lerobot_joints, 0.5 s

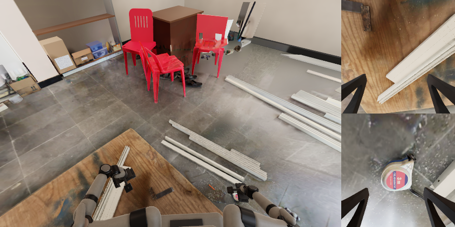R joints -2 77 -29 -100 -16 12 -50, 330 -417 56, 1 0 -100, 100 -9 1, 81. L joints -21 88 -20 -108 -26 -52 -65, 362 391 284, 0 0 -100, -53 85 0, 89. Camera -48 72 1340, 70 1 -71, -1 -100 -3
{"right_j1.pos": -2.2, "right_j2.pos": 76.7, "right_j3.pos": -29.4, "right_j4.pos": -99.9, "right_j5.pos": -16.4, "right_j6.pos": 12.0, "right_j7.pos": -49.8, "right_grip.pos": 90, "left_j1.pos": -21.2, "left_j2.pos": 88.5, "left_j3.pos": -20.4, "left_j4.pos": -107.6, "left_j5.pos": -26.1, "left_j6.pos": -51.5, "left_j7.pos": -65.0, "left_grip.pos": 99}

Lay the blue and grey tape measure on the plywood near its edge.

{"right_j1.pos": -1.8, "right_j2.pos": 75.4, "right_j3.pos": -28.7, "right_j4.pos": -97.5, "right_j5.pos": -17.3, "right_j6.pos": 10.4, "right_j7.pos": -49.8, "right_grip.pos": 92, "left_j1.pos": -21.2, "left_j2.pos": 88.5, "left_j3.pos": -20.4, "left_j4.pos": -107.6, "left_j5.pos": -26.1, "left_j6.pos": -51.5, "left_j7.pos": -65.0, "left_grip.pos": 99}
